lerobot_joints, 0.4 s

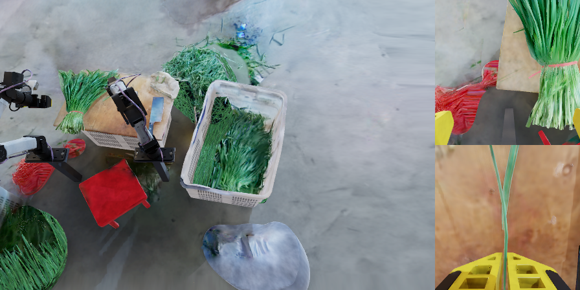R joints 33 88 54 -52 3 40, 226 -147 428, 9 -2 -100, -13 -99 1, 3. L joints -5 52 58 -72 -2 -4, 192 270 564, 41 -1 -91, -1 -100 0, 94. Camera -612 -613 1703, 45 0 -89, 0 -100 0
{"right_j1.pos": 32.7, "right_j2.pos": 88.2, "right_j3.pos": 54.0, "right_j4.pos": -52.4, "right_j5.pos": 3.5, "right_j6.pos": 40.2, "right_grip.pos": 3, "left_j1.pos": -4.6, "left_j2.pos": 52.0, "left_j3.pos": 57.8, "left_j4.pos": -71.8, "left_j5.pos": -1.6, "left_j6.pos": -3.9, "left_grip.pos": 99}

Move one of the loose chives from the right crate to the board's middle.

{"right_j1.pos": 39.3, "right_j2.pos": 95.6, "right_j3.pos": 52.8, "right_j4.pos": -40.8, "right_j5.pos": 7.2, "right_j6.pos": 50.0, "right_grip.pos": 1, "left_j1.pos": -4.6, "left_j2.pos": 52.0, "left_j3.pos": 57.8, "left_j4.pos": -71.8, "left_j5.pos": -1.6, "left_j6.pos": -3.9, "left_grip.pos": 100}
